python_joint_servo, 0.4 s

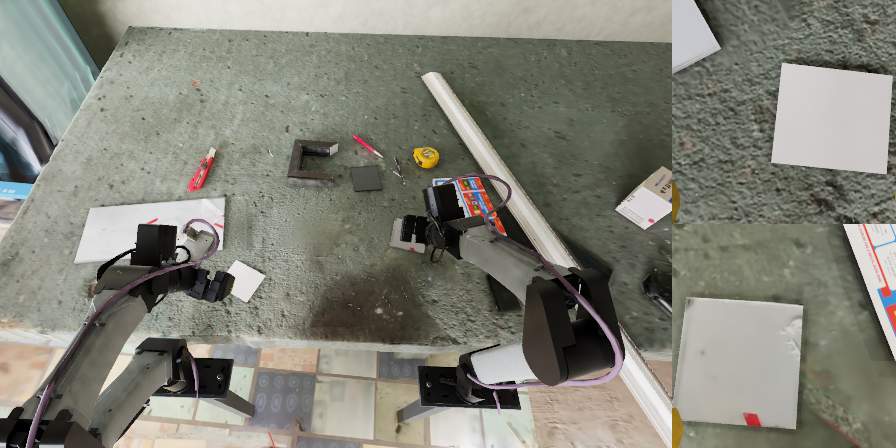R joints 17 83 48 -23 12 20, 339 -245 79, 54 -6 -84, -11 -99 0, 94. L joints -1 47 30 -45 13 15, 202 271 88, 47 -22 -86, -34 -94 6, 94. Camera -125 -12 835, 53 0 -84, 3 -100 2
right.servo_j([0.293, 1.455, 0.829, -0.403, 0.218, 0.344])
right.gripper.move(0.094)
left.servo_j([-0.010, 0.812, 0.526, -0.784, 0.221, 0.262])
left.gripper.move(0.094)

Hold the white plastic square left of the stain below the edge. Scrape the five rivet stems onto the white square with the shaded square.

right.servo_j([0.379, 1.639, 0.770, -0.024, 0.355, 0.485])
left.servo_j([-0.090, 0.763, 0.319, -0.524, 0.264, 0.259])
